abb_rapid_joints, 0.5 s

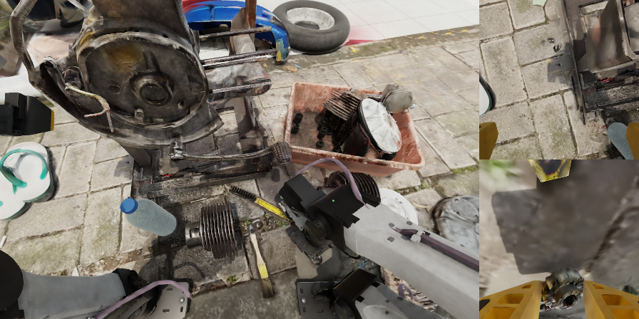R joints 31 69 33 -60 9 0, 126 -182 34, -1 -19 -98, 53 -83 15, 29. L joints 40 92 113 -90 19 37, 282 393 312, 48 -2 -88, -2 -100 2, 94. Camera 53 3 565, 51 1 -86, 0 -100 -1
T_ROB_R: MoveAbsJ [31.2,69.1,32.7,-60.2,9.3,0.2], vmax, fine, tool0;
T_ROB_R: g_MoveTo 28.9;
T_ROB_L: MoveAbsJ [39.5,91.5,113.2,-89.7,19.0,36.8], vmax, fine, tool0;
T_ROB_L: g_MoveTo 94.0;

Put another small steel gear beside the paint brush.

T_ROB_R: MoveAbsJ [32.5,71.0,29.4,-53.2,11.7,-2.0], vmax, fine, tool0;
T_ROB_R: g_MoveTo 0.0;
